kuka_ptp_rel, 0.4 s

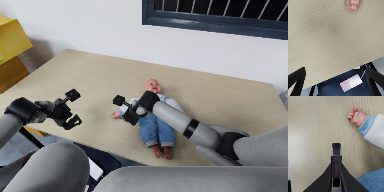R joints -16 3 -51 -93 -7 64 -27, 472 142 109, 20 45 -87, 91 -42 -1, 11. L joints 31 75 33 -127 29 43 -41, 448 378 165, 43 -23 -87, -64 -76 -12, 89. Torso joints 704. Base. Camera 64 60 691, 70 0 -71, 0 -100 0

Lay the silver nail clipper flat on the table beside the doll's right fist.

R: PTP_REL {A1 0.92, A2 -11.51, A3 1.72, A4 20.15, A5 -5.29, A6 -9.93, A7 0.62}
R: GRIP(7.8)
